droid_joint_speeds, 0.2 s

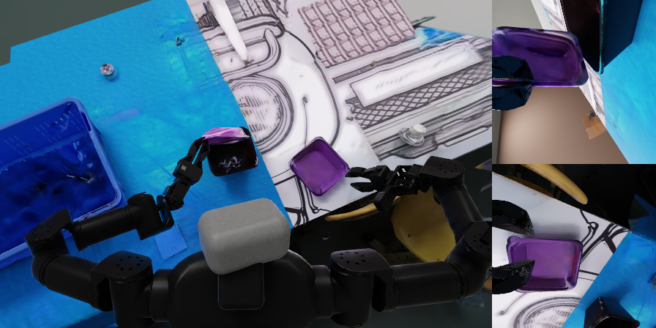R joints -37 -82 62 -77 23 -54 22, 357 -395 119, 22 52 -82, 64 56 53, 39. L joints -39 67 -79 -126 -144 -7 -43, 480 128 233, 91 -35 -21, 41 80 44, 2. Camera 41 -13 1323, 31 0 -95, -2 -100 -1

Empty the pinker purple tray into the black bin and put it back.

[0.00, 0.00, 0.00, 0.00, 0.00, 0.00, 0.00, 0.56, 0.34, -0.23, 0.08, 0.04, 0.42, 0.57, -0.62, 1.00]
